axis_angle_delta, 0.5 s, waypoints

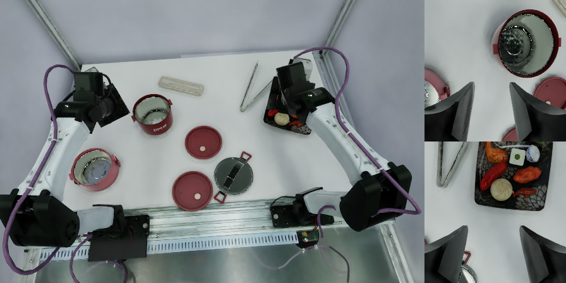R 320 -270 206, 67 -21 -71, -30 -95 0, 70. L 333 279 205, 67 6 -74, 32 -92 22, 47. Camera -151 -8 888, 46 -2 -89, -7 -100 -2

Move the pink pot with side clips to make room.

right position: 5.6 -3.1 -9.0; rotation: -0.04 0.68 0.73 40.7; gripper: 7.0
left position: -4.6 8.3 -6.5; rotation: -0.15 0.57 0.81 43.0; gripper: 3.8
